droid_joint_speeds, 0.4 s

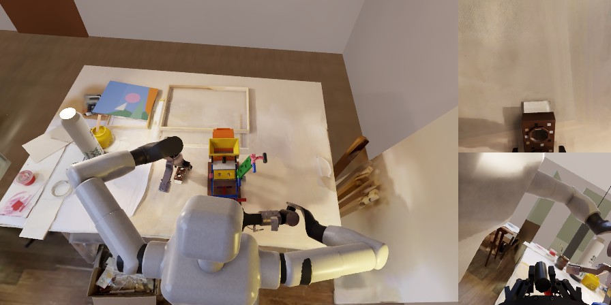R joints 50 70 -92 -118 34 -57 26, 189 -29 159, -20 95 24, 86 6 50, 19. L joints -111 42 125 -94 28 -40 -45, 490 199 23, 26 -4 -96, 16 99 0, 58. Camera -195 -36 1152, 57 1 -82, 6 -100 3

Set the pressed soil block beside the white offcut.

[0.00, 0.00, 0.00, 0.00, 0.00, 0.00, 0.00, 0.91, -0.06, 0.02, 0.00, -0.04, -0.06, -0.02, -0.04, 0.15]
